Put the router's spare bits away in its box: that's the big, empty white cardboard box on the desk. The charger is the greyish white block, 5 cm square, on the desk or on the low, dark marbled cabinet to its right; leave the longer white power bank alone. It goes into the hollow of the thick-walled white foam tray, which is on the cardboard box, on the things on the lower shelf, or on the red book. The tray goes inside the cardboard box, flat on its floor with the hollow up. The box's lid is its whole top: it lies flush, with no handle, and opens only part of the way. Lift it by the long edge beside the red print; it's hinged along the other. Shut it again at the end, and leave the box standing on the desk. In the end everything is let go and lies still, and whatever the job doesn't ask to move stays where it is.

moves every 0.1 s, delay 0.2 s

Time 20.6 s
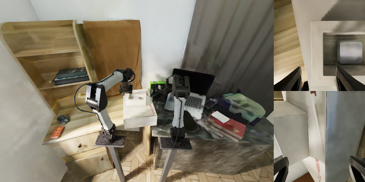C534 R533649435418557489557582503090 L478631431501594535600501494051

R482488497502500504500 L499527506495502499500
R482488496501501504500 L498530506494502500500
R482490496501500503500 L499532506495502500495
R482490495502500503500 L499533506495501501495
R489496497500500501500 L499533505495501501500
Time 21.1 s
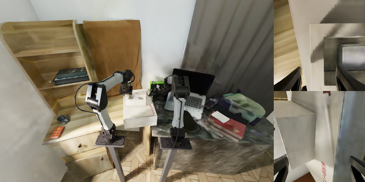C534 R528647435417556491555583506090 L478636433503593536600499494050

R497501499498501500500 L499531506495501501500
R498501499 L498521503496500501500
R498501499 L497511501497500501500
R498501499 L498507501
R498501499 L498507501
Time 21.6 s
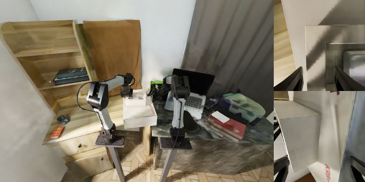C534 R526647435417556491555583506090 L478643436503594535600499494047

R498501499 L498507501
R498501499 L498507501
R498501499 L498507501
R498501499 L498507501
R498501499 L499507500
R498501499 L500505500
R498501499 L500503499
R498501499 L500503500
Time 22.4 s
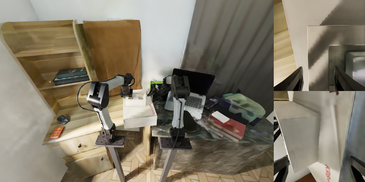C534 R526647435417556491555583505090 L477644436502594534600500494047

L501503500
L501503499
L501503499
L501502499
L501502499
L501502499
L501502499
L501502499
L501502499499500500460
L501502500499500500460
L500502500499500500479
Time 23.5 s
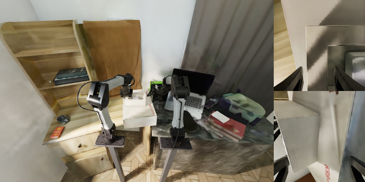C534 R526647434417556491555583505090 L477644436502594534600500494034

L501501500499500500480
L500502500499500500480
L500501500500500500480
R500498500 L500490503
R500497500 L499480506500501499490
R500495501 L488461511503501502490
R501493501 L479445516507501506490
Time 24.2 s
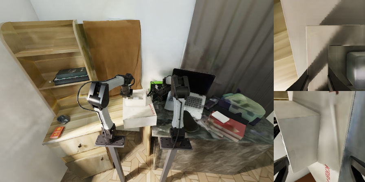C534 R526647434417556491555583505090 L477644436502595532600500494021

R501494502 L469428519517498506490
R501494502 L461420519524496507490
R501496503 L457428513528492504490
R501497503 L458433509531489501490
R501497503 L464443506530489499490
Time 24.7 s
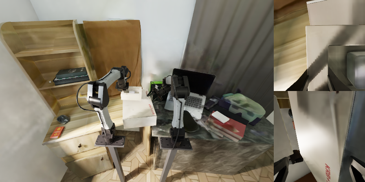C534 R525647434417555490555583505090 L467627440495591541600506497021

R501497503 L469459500524489498490
R501497503 L476473498517491498490
R501497503 L480477498514492498490
R501497503 L489484497509495499490
R501497503 L495489497506498499490
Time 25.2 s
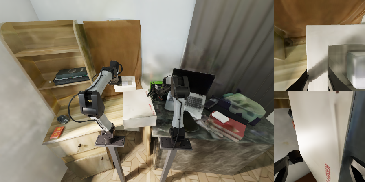C534 R525647434417555490555583505090 L455610444491572569599502511021

R501497503 L498491497504499500490
R501497503 L498491497504499500490
R501497503 L498489497504499499490
R501498502 L498489497504498499490
L498488497504498499490
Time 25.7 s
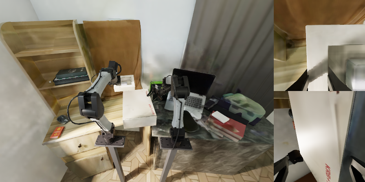C534 R525647434417555491555583505090 L453609444490570570599501513021

L498488497504499500490
L498488497504499500490
L498488497504499499490
L498488497504499499490
L498488497504499499490
L498488497504499500490
L499488497504499499490
L499489497504499499490
L499490498504499500490
L499490498503499500490
L499491498503499500490
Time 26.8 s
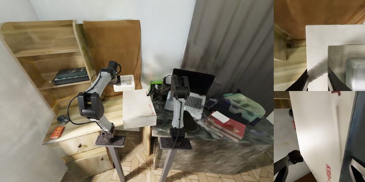C534 R525646434417555491555583505090 L453609444490570571599501513022

L499491498503499500490
L499491498503499500490
L499491498503499500490
L499491498503499500490
L499491498503499500490
L499491499503499500490
L499492499
L499494500
L500495501
L500495501
L500495501
L500496501
L500495501
L500495500
L500495500
L500495501
L500495501
R500499500500500500495 L500495501
R500499500500500500495 L500496501
R500499500500500500495 L500496501
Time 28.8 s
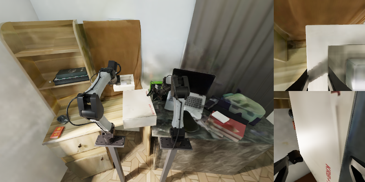C534 R525647434417555491555583506089 L453608443489569572599501514022

R500499500500500501495 L500496501
R499498500500500501495 L500496501
R499498500500500501495 L500496501
R498497501500500502495 L500496500
R498497501500500502495 L501496500
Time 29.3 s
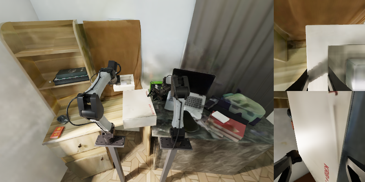C534 R526647434418557491556582506080 L453608443489569572599501514022

R498497501500500502495 L500496500
R498496501500500502495 L500496501
R498496501500501503495 L500496501
R497496501500501503495 L500496501
R497496501500501503495 L501497501
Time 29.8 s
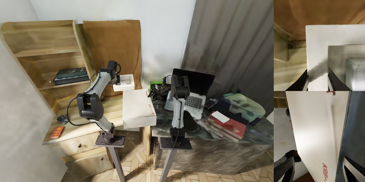C534 R526647434419558491557582507071 L452608443489569572599501514022

R497495500499501503495 L501496501
R497495500499501503495 L500497501
R497496501499501503495 L500497501
R497496501500501503495 L501496501
R497495501500501503495 L501497501
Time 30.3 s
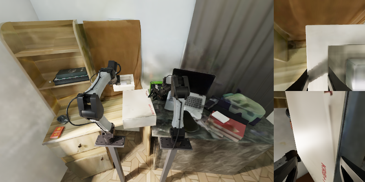C534 R526648434419558491557582506063 L452608443489569572599501514022

R497495500499501503495 L500497501
R496495500499501503495 L500497501
R496495501500501503495 L500497501
R496495501500501503495 L501497501
R496495500499501503495 L501497501
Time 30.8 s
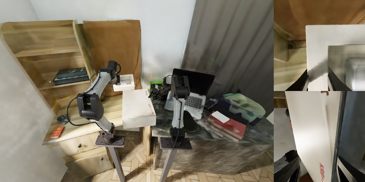C534 R526648434419558491557582506054 L452608443489569572599501514022

R496495500499501503495 L500497501
R496495500499501503495 L500497501
R496495500499501503495 L500497501
R496495500499501503495 L501497501
R496495500499501503495 L501497501
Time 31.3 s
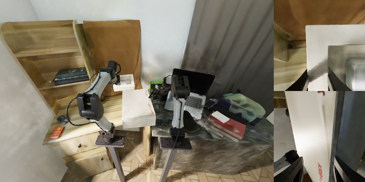C534 R526648434419558491558582506045 L452608443489569572599501514022

R496495500499501503495 L501497501
R496495500499501503495 L500497501
R497496501500500503495 L500497501
R497496500500500503495 L500497501
R498498501 L501497501
